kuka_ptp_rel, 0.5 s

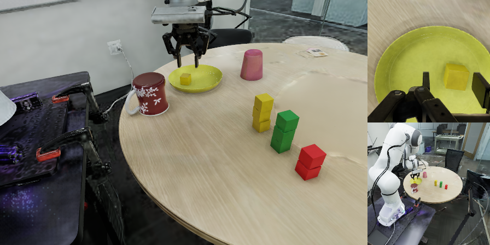R joints -13 36 26 -126 -40 153 -13, 507 157 80, -2 -2 -100, -84 54 0, 52. Camera 306 -496 375, 20 77 -61, 95 -31 -9

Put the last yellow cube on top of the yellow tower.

PTP_REL {A1 2.99, A2 0.85, A3 -1.65, A4 0.36, A5 -0.17, A6 1.04, A7 5.81}
GRIP(52.5)
